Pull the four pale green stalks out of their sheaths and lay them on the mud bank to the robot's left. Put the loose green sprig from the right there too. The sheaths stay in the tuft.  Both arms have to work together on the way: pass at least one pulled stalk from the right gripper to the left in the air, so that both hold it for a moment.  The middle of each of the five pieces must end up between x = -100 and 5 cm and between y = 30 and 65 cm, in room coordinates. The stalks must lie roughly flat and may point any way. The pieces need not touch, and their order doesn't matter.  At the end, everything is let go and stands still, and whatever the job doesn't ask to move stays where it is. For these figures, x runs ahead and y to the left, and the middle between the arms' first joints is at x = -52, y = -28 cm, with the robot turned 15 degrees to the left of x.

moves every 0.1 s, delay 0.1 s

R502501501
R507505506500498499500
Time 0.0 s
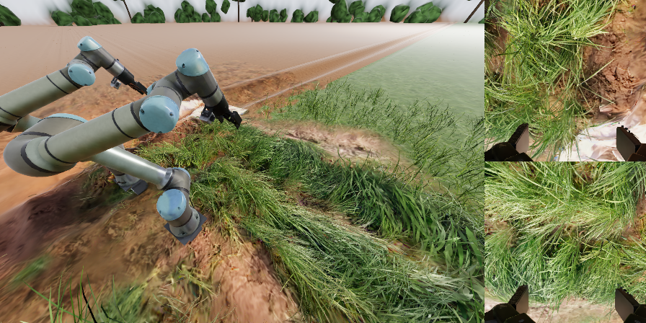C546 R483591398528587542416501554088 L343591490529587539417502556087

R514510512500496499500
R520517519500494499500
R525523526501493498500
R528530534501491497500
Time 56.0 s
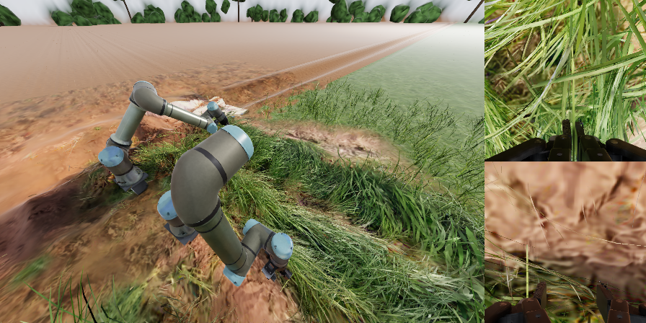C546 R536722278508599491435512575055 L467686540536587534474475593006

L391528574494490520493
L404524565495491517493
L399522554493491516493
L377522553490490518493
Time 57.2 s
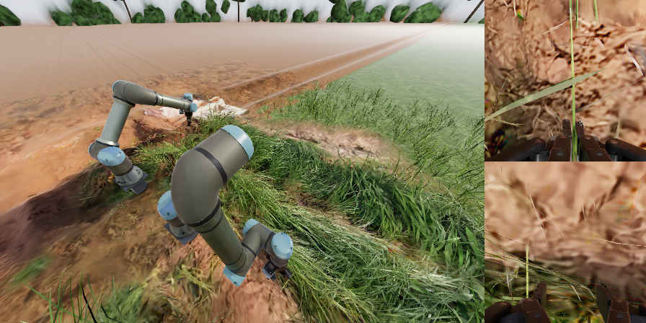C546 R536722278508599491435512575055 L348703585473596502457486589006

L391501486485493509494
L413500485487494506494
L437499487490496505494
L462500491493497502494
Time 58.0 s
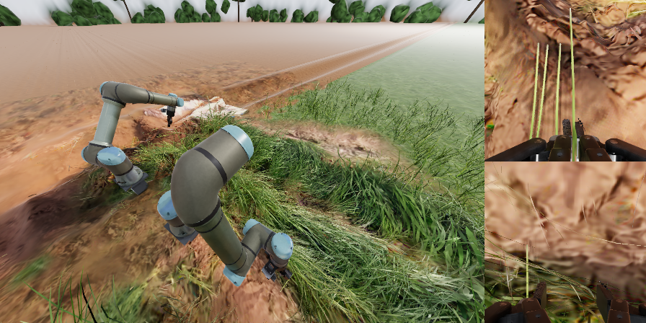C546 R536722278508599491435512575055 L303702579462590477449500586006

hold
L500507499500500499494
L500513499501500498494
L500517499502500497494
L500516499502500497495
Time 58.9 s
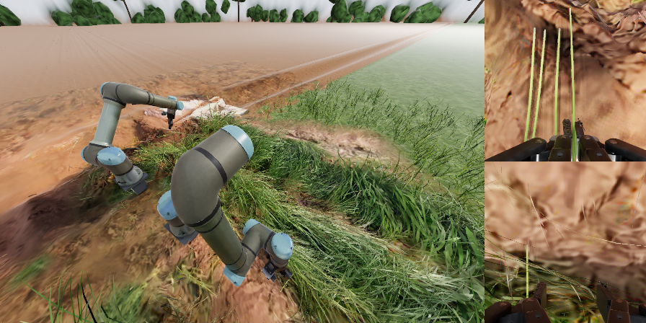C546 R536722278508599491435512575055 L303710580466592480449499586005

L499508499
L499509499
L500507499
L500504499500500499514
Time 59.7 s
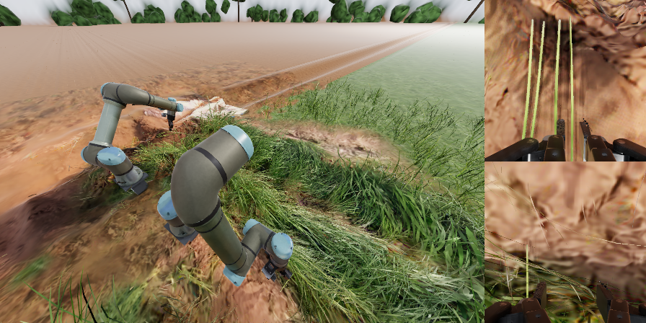C546 R536722278508599491435512575055 L303713579467593481449500586017

L501488500
L501489500
L501488501500500499533
L500486501500500499533
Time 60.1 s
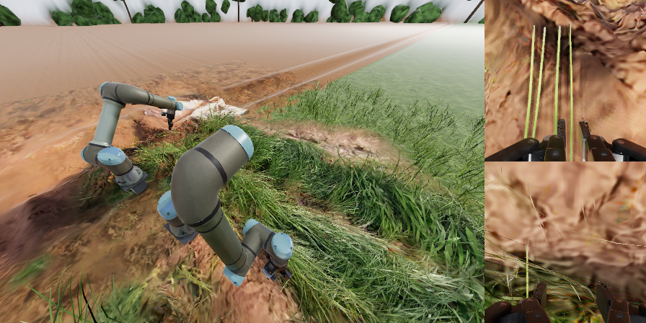C546 R536722278508599491435512575055 L303710579467592481449500586016

L500488501500500500533
L500494500500500500520
L500499500500500500507
hold
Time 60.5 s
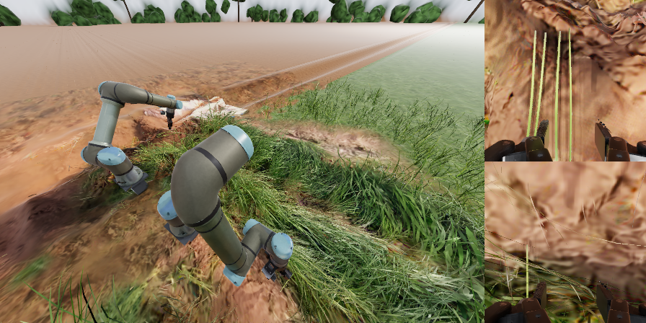C546 R536722278508599491435512575055 L303707579467592480449500586049

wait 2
R505502496
R518507488502501502500
R532514478505502504500
R540517473507502506500
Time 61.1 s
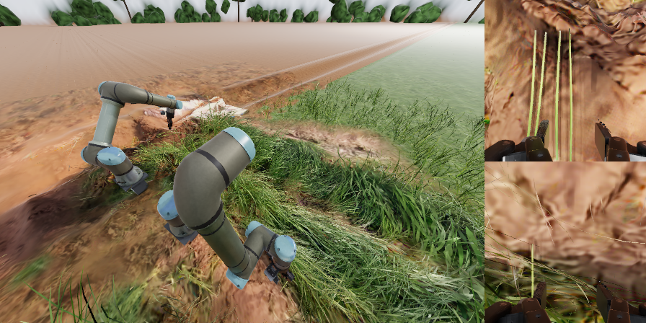C546 R540723275506600492435510576055 L303707579467593480449500586049

R537516475507502506500
R526511482505502504500
R512506491502501502500
R502502498
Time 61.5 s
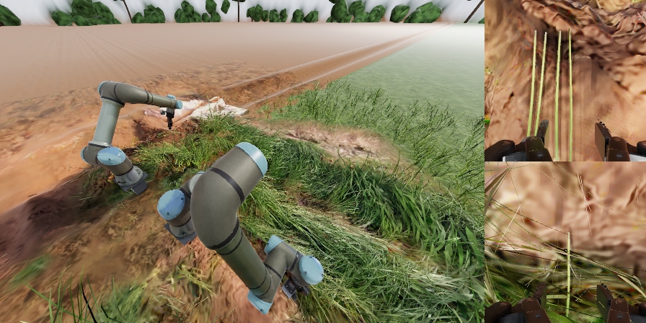C546 R552728267500600500437500578055 L303707579468593480449500586049

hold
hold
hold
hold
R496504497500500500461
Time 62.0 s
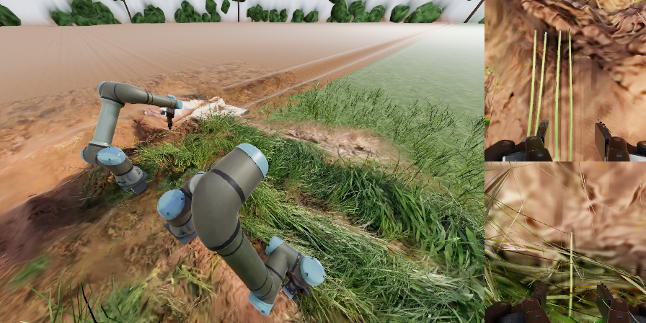C546 R552728267500600500437500578055 L303707579468593480449500586049

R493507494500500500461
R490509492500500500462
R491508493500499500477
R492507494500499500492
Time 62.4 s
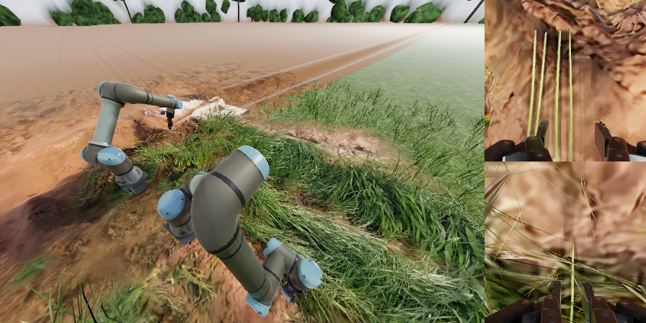C546 R550730265500600500437500577020 L303707579468593480449500586049

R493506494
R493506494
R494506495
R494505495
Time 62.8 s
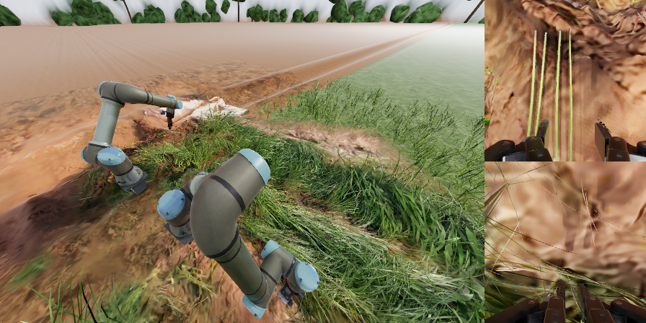C546 R548732263500600500436500577016 L303707579468593480449500586049

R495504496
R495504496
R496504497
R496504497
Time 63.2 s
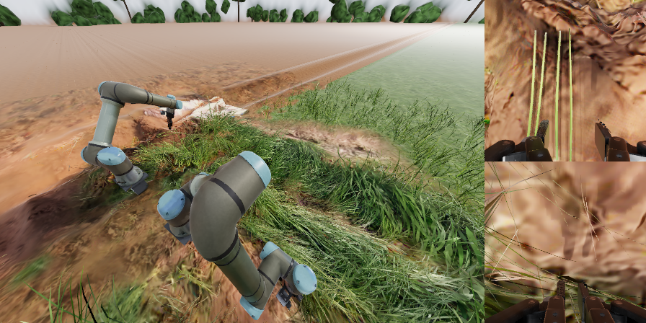C546 R546734262500600500436500577016 L303707579468593480449500586049

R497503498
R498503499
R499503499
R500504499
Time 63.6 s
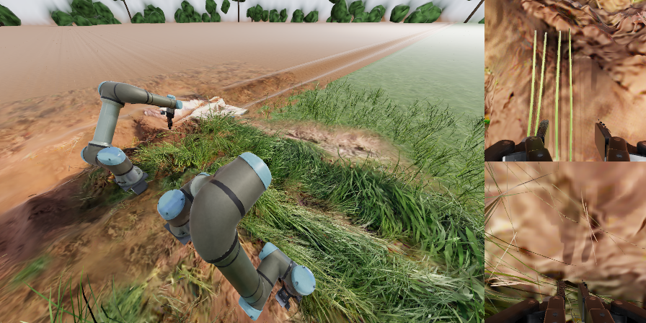C546 R545735261500600500436500577016 L303707579468593480449500586049

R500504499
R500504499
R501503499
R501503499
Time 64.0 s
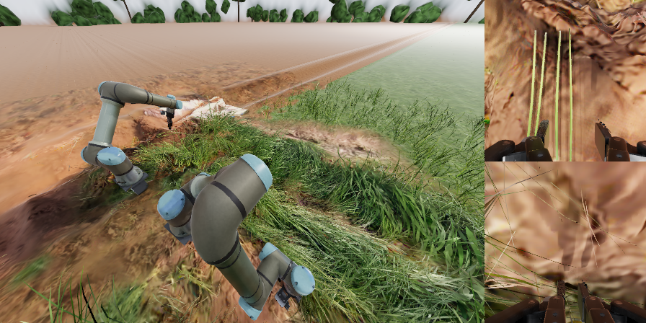C546 R545736261500600500436500577016 L303707579468593480449500586049

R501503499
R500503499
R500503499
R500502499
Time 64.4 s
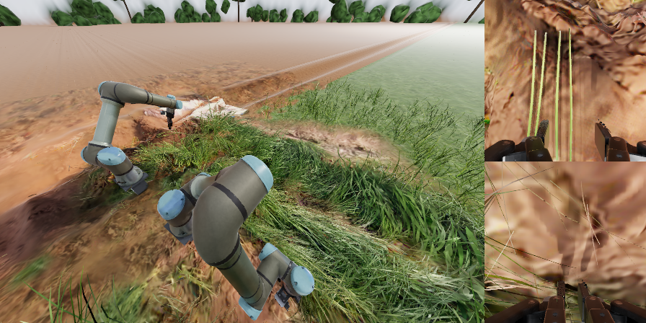C546 R545737261500600500436500577016 L303707579468593480449500586049

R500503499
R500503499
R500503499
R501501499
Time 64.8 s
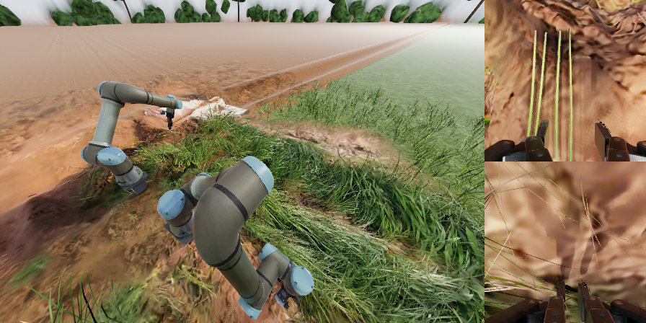C546 R545738261500600500436500577016 L303707579468593480449500586049

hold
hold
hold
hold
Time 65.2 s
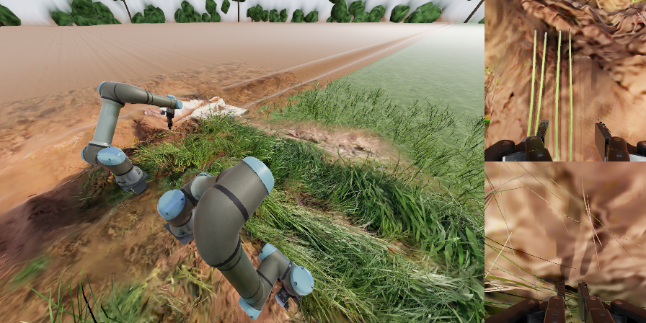C546 R545738261500600500436500577016 L303707579468593480449500586049

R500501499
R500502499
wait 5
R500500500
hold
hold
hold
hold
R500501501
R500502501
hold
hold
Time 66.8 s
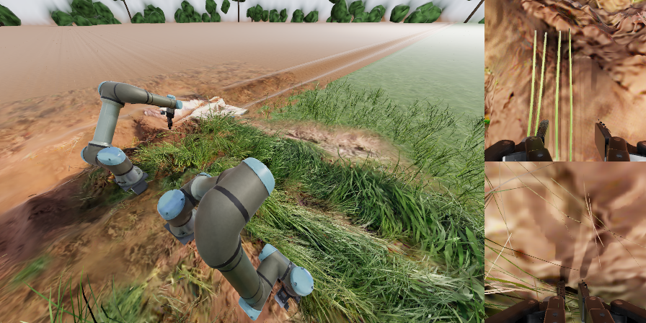C546 R545739261500600500436500577016 L303707579468593480449500586049

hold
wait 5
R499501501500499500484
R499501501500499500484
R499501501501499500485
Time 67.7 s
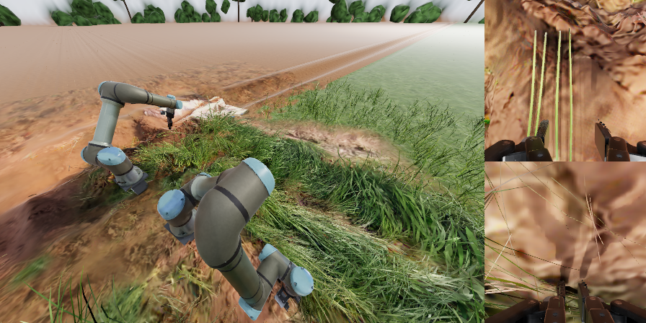C546 R545739261500600500436500577009 L303707579468593480449500586049

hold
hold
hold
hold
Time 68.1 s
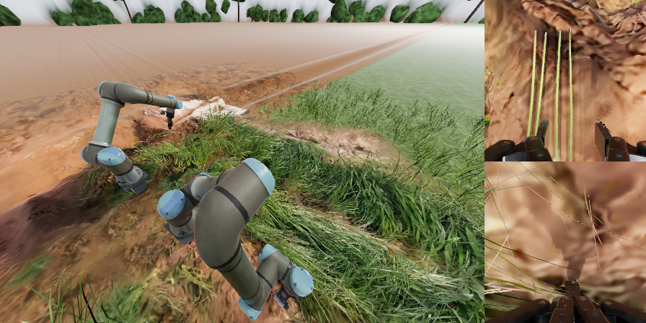C546 R545739261500600500435500576000 L303707579468593480449500586049

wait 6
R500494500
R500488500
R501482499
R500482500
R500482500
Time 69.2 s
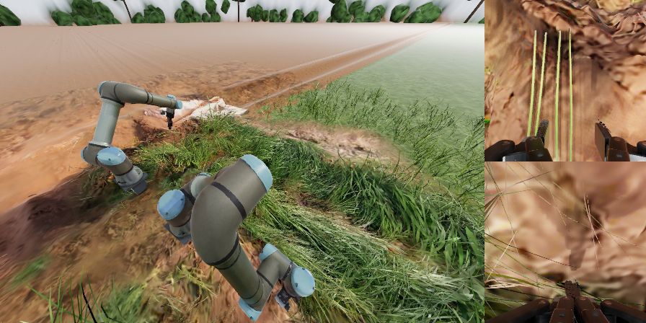C546 R545735261500600500435500576000 L303707579468593480449500586049

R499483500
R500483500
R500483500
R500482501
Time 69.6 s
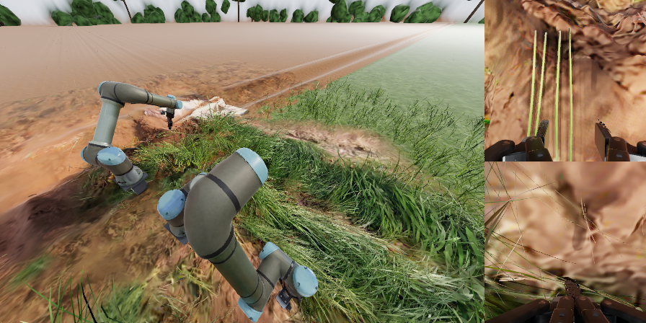C546 R545729261500600500435500576000 L303707579468593480449500586049

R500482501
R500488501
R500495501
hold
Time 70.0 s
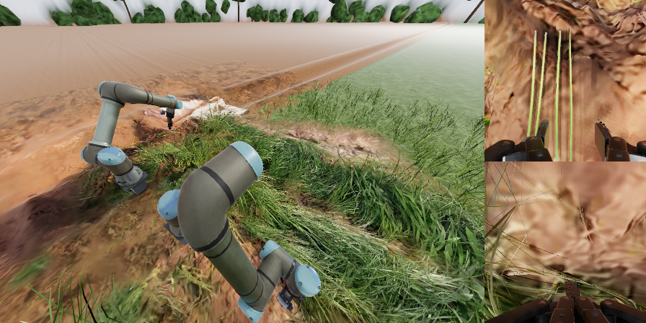C546 R545724261500600500435500576000 L303707579468593480449500586049

hold
R501500506500500500540
R503500512500500500540
R504500517499500500540
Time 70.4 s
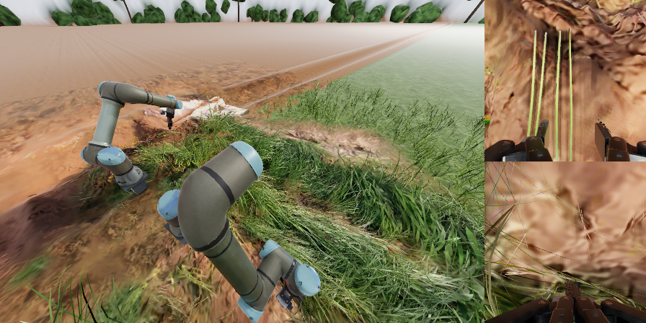C546 R545725262500600501435499576007 L303707579468593480449500586049

R504500516499500500540
R503500515500500500540
R503499513500500500540
R502499509500500500536
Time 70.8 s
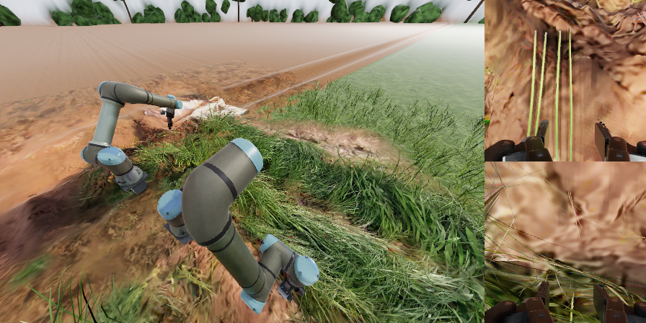C546 R547725267500600500435500576054 L303707579468593480449500586049

R502499508500500500524
R502500508500500500512
R502500510
R502500509
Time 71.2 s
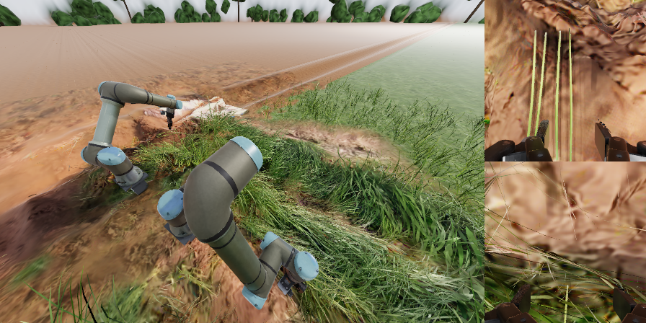C546 R547725271500600500435500576085 L303707579468593480449500586049

R502500508
R502499507
R501499507
R501499506
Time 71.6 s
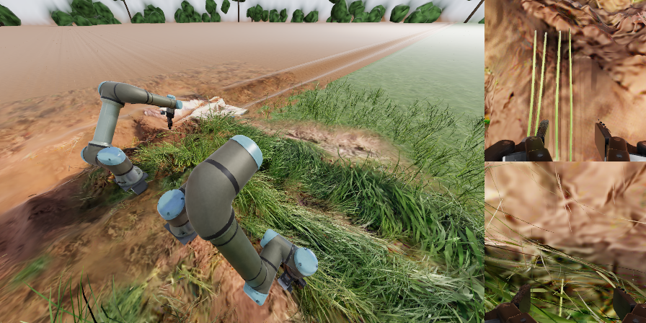C546 R548725273500600500435499576085 L303707579468593480449500586049

R501500506
R501500504
R501500504
R501500504
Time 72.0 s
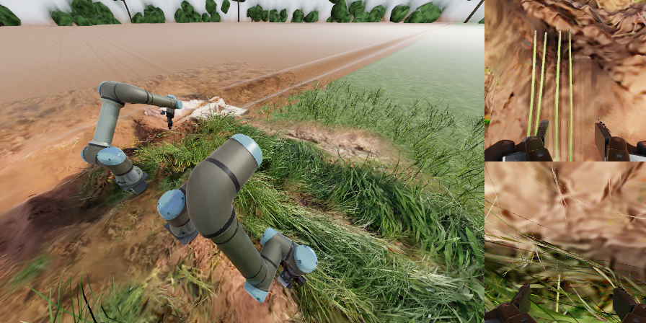C546 R548725275500600500435500576085 L303707579468593480449500586049

R501500504
R500500504
R500500503
R500500503
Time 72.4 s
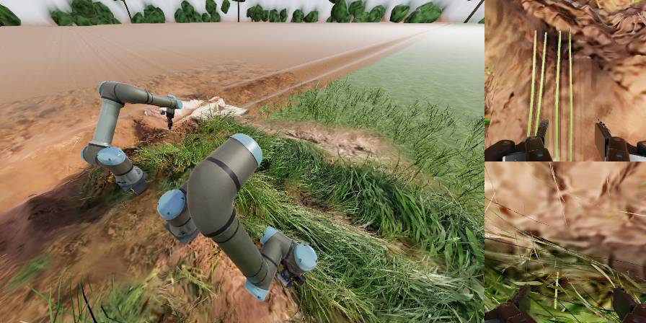C546 R549725276500600500435500576085 L303707579468593480449500586049

R501499503
R501499503
R501499503
R500500503
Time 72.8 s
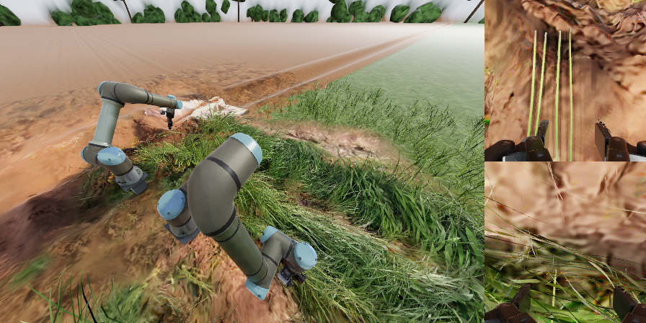C546 R549725277500600500435500576085 L303707579468593480449500586049

R500500503
R500500503
R501499503
R501499502
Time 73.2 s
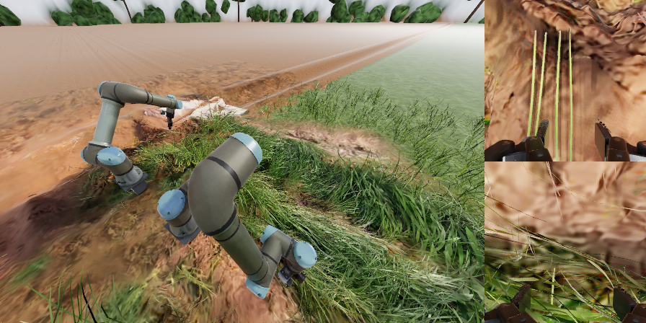C546 R549725278500600500435500576085 L303707579468593480449500586049

R500499501
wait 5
R507505497500501500500
R520514491500505500500
R525519488500507500500
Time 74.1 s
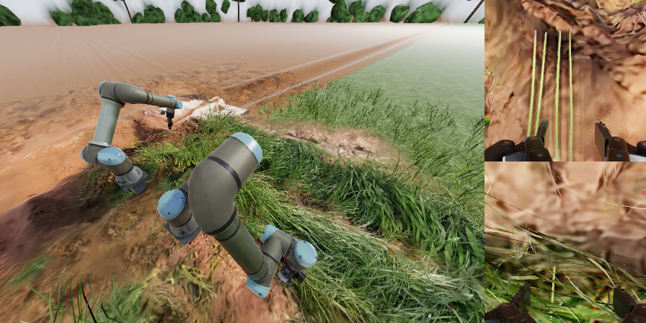C546 R551726278500600500436500577085 L303707579468593480449500586049

R516513493500505500500
R504505498
hold
hold
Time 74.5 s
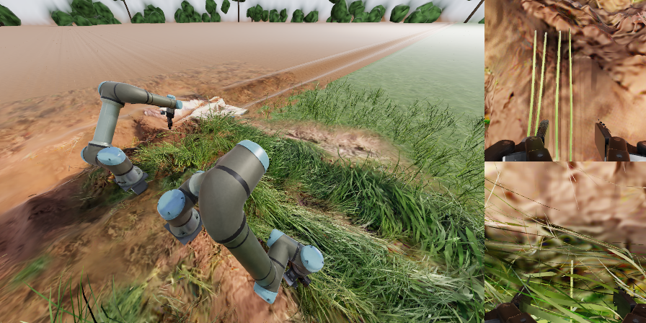C546 R556730276500600500440500580085 L303707579468593480449500586049

hold
R500505501500500500460
R501508502500500500460
R501509502500500500460
R501508502500500500460
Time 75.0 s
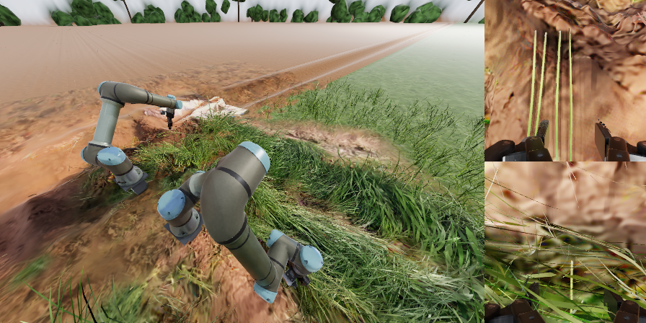C546 R556731276500600500440500580061 L303707579468593480449500586049

R502507501500500500460
R502506501500500500469
R502505501500500500479
R501505501500500500494
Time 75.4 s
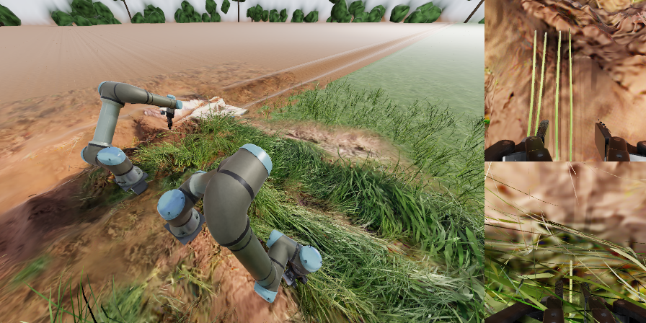C546 R556734276500600500440500580016 L303707579468593480449500586049

R501503501
R501503500
R501503500
R501504500
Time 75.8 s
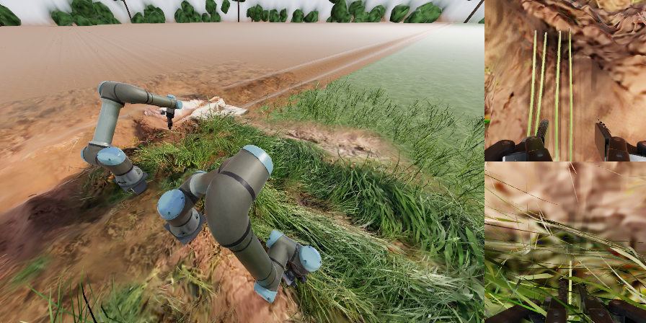C546 R556735277500600500440500580013 L303707579468593480449500586049

R501503500
R501503500
R501503500
R501503500
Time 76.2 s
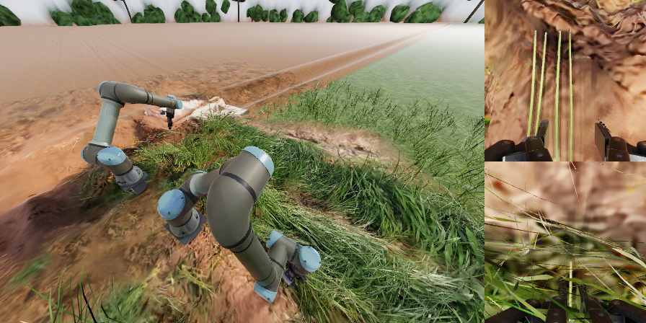C546 R556736277500600500440500580013 L303707579468593480449500586049

R501503500
R501502500
R501503500
R501503500
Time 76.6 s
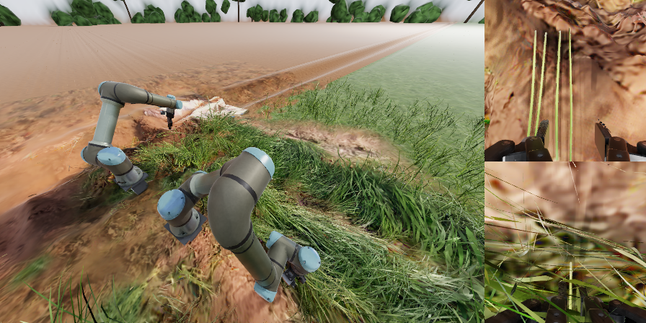C546 R556737277500600500440500580013 L303707579468593480449500586049

R501503500
R501502500
R501502500
R501502500
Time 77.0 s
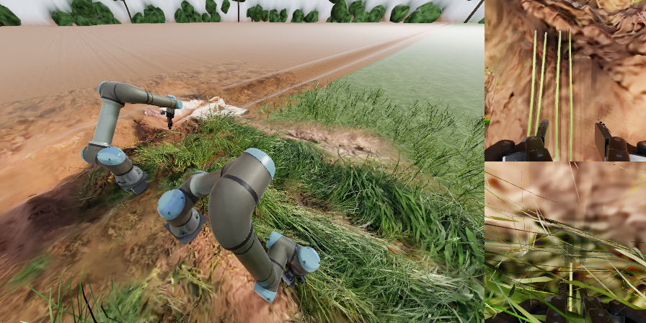C546 R556738277500600500440500580013 L303707579468593480449500586049

hold
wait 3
R501501499
R501501499
hold
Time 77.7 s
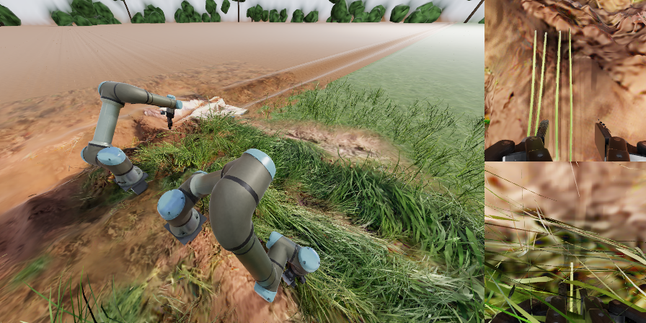C546 R557739277500600500440500580013 L303707579468593480449500586049

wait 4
R500501499
R500502499
hold
hold
hold
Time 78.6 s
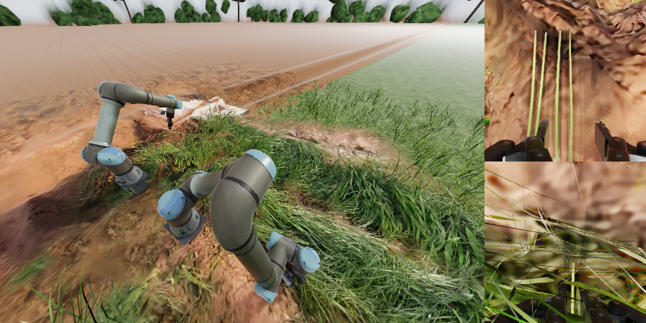C546 R557740276500600500440500580013 L303707579468593480449500586049

hold
hold
R500501500
hold
hold
hold
hold
R500501500
hold
hold
hold
hold
hold
R500501500
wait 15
R499500501
R499500501500500500487
R499500501500500500487
R499500501500500500487
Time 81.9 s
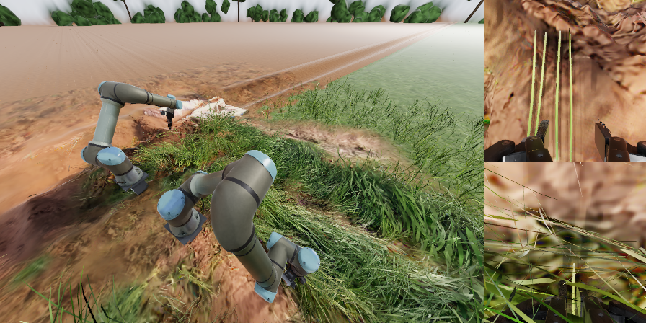C546 R557740276500600500440500580009 L303707579468593480449500586049

R499497501
hold
R499498501
hold
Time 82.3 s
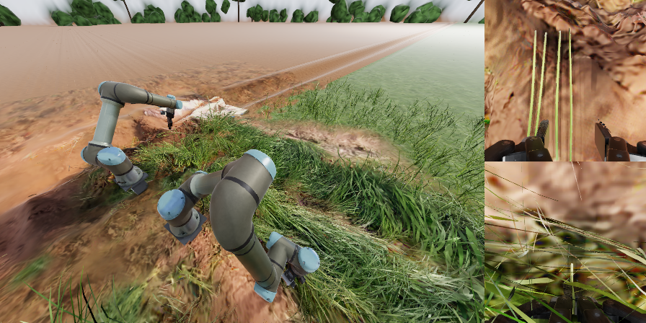C546 R557739276500600500440500580004 L303707579468593480449500586049

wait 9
R501494500
R501488500
R500483500
R499484500
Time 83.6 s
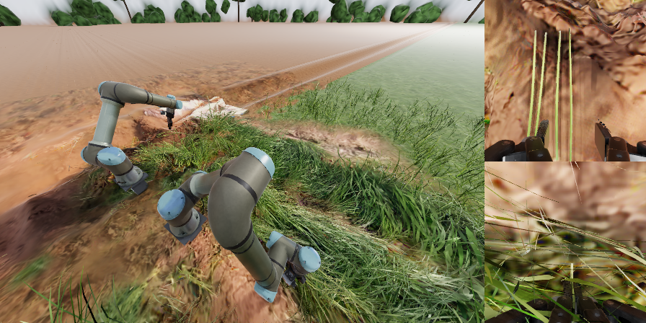C546 R557736276500600500440500580004 L303707579468593480449500586049

R499484500
R500484500
R500484500
R500484500
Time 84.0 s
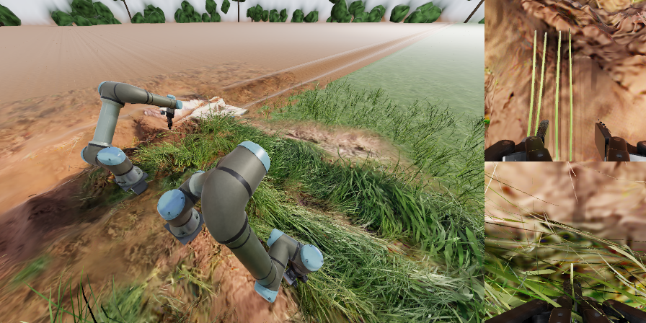C546 R557730276500600500440500580004 L303707579468593480449500586049

R499484500
R499484500
R499491500
R500497500
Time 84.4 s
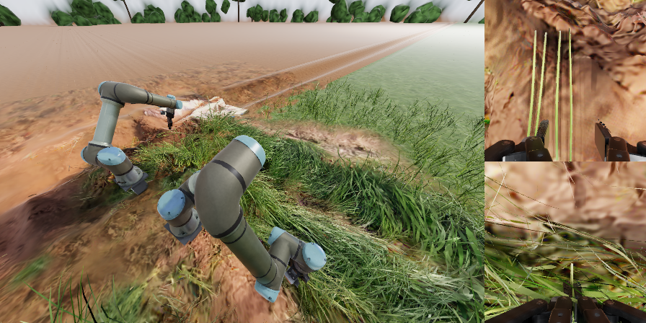C546 R557725277500600500440500580004 L303707579468593480449500586049

hold
hold
R501499508501499501497
R505494531504497501497
R509486565508494501497
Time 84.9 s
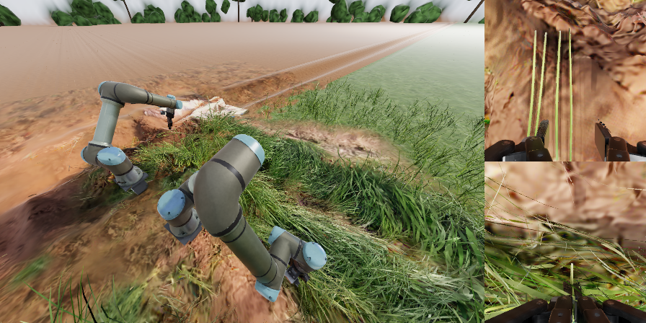C546 R557724279499600501440499580004 L303707579468593480449500586049

R508477600512492502497
R499469629515489505497
R486461652517488507497
R487473602512492505497
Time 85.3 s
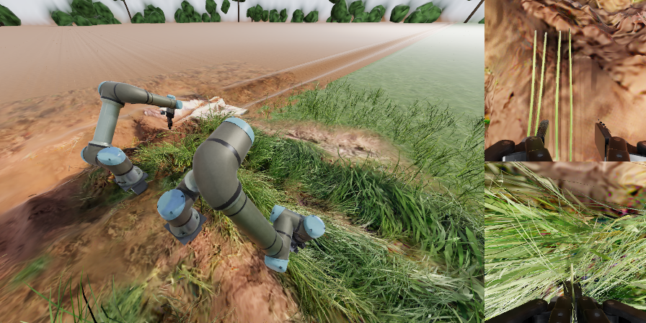C546 R558715317494599516431485571004 L303707579468593480449500586049

R473469609512492507497
R452460629514490510497
R458463613512491508497
R443461607511491510497
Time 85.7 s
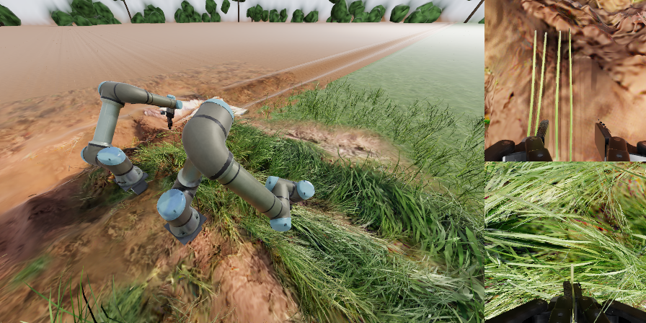C546 R549704356484594530427468560004 L303707579468593480449500586049

R420453617512490515497
R429458602510491512497
R422458587508492513497
R402453587507491516497
